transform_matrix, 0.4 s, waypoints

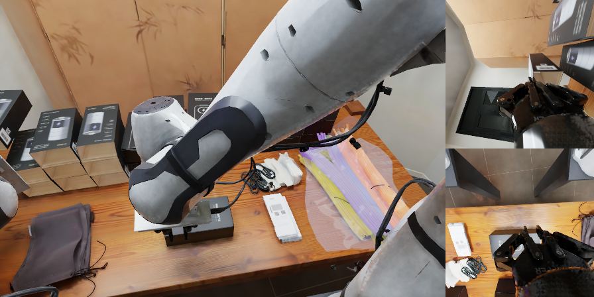R 229 49 105, -14 0 -99, 1 100 0, 30. L 520 506 248, 98 9 15, 15 1 -99, 4. Camera -117 6 720, 70 -12 -70, -17 -99 0
right matrix: -0.990 0.008 -0.141 0.229 0.008 1.000 0.002 0.049 0.141 0.001 -0.990 0.105; gripper: 0.030
left matrix: 0.091 0.148 0.985 0.520 -0.996 0.013 0.090 0.506 0.000 -0.989 0.148 0.248; gripper: 0.004

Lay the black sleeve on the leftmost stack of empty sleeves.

right matrix: -0.990 0.009 -0.141 0.229 0.009 1.000 0.002 0.049 0.141 0.001 -0.990 0.105
left matrix: 0.139 0.149 0.979 0.504 -0.990 0.024 0.137 0.492 -0.003 -0.989 0.151 0.220; gripper: 0.016
